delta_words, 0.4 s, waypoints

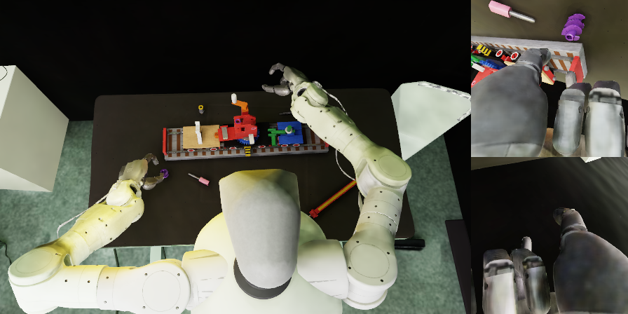R 105 1124 666, -72 64 27, -43 -10 -90, 52, tips -37 -65 203, -34 -125 202, -15 -76 99, 4 -80 92, 22 -87 79. L -290 1207 363, 42 88 24, -47 -2 88, 37, tips -36 82 196, -34 127 195, -12 79 97, 5 80 91, 24 86 80. Camera 1301, -1 95 32, 100 1 0

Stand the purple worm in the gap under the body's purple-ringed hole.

R right 0 open 2t500499500i500500500m500500500r500500500 L left 3 down 52 near 2 ccw 4 tipright 1 open 2i500500500m500500500
